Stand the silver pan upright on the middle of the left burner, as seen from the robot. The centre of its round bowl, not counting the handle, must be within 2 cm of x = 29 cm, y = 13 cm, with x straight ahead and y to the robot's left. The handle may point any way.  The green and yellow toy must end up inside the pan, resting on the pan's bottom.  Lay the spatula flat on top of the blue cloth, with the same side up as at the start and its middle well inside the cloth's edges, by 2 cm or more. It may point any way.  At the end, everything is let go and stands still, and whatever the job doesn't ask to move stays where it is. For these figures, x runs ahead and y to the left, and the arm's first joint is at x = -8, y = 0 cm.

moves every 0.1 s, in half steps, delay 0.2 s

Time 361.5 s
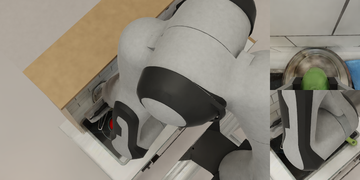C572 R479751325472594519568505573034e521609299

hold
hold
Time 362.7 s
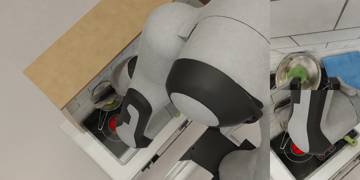C572 R487741331477595520580507559033e531599297

R496498496500498500493
R500498498500500500493
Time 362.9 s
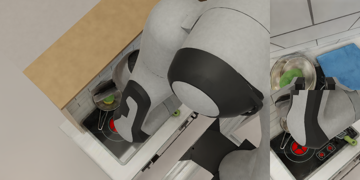C572 R488742332479596517585509552027e532599299

R504498500500500500506
hold
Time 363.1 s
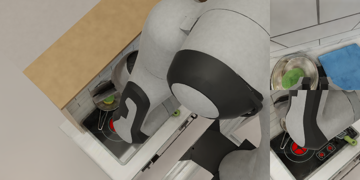C572 R488742332479596517585509552016e532599299

hold
hold
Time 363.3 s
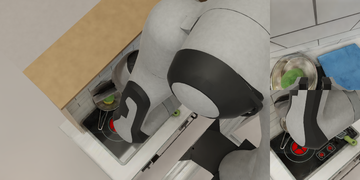C572 R488742332479596517585509552019e532599299

hold
hold
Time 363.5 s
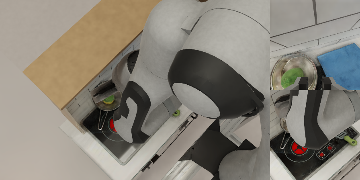C572 R488742332479596517585509552019e532599299

R500528500
R498556502
R498566504
R496550504
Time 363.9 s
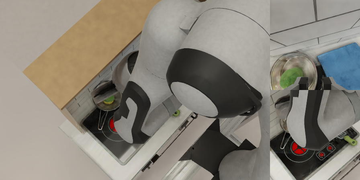C572 R489745332479596517585509552019e531601300

R496518502500500502495
R496506500500500500495
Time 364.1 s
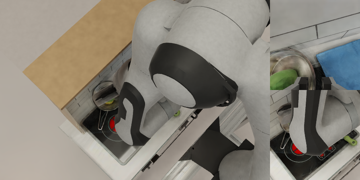C572 R489752332479596517585509552019e527607304

R498504502500502500494
R500504502500502500495
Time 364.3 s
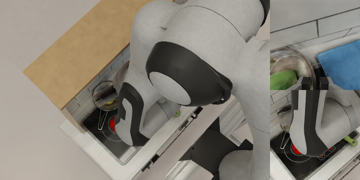C572 R488753332478596517585510552012e526609305

R500502502500500500495
hold
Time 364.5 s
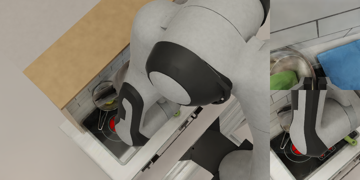C572 R488753332478596517585510552006e526609305

hold
R504486482500494500500
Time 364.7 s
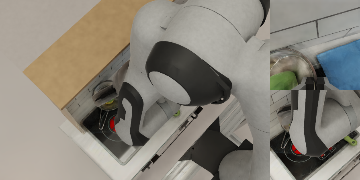C572 R488753332478596517585510552004e526609305

R510470463500488500505
R520468432500474500500
